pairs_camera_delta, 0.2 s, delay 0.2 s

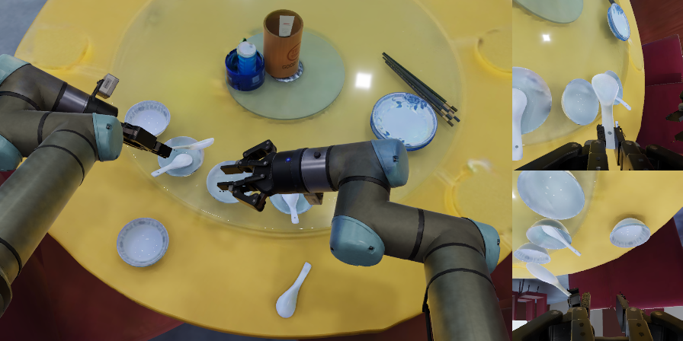R -54 14 835, -85 9 52, -20 86 -47, 31. L -188 -40 905, 79 39 48, 51 4 -86, 12. Camera 1003, 0 -48 -88

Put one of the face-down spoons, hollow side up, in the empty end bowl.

R: position x=+0 y=+0 z=+0 grip=-1 | L: position x=-113 y=-71 z=+104 rotation rx=+30.9 ry=-13.1 rz=+21.8 grip=-12
